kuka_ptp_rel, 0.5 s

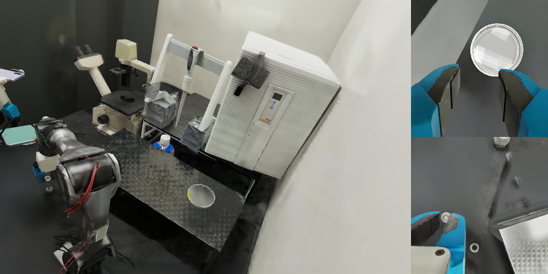R joints 68 79 -55 -2 38 137, 155 59 71, 19 40 -90, 91 -42 0, 16. L joints 22 67 -64 3 69 132, 250 382 97, 27 13 -95, 39 -92 -1, 44. Camera -242 -525 782, 82 19 -54, 38 -88 27

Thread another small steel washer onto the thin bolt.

R: PTP_REL {A1 0.11, A2 7.62, A3 -11.07, A4 -0.03, A5 11.14, A6 0.13}
R: GRIP(2.0)
L: GRIP(43.9)
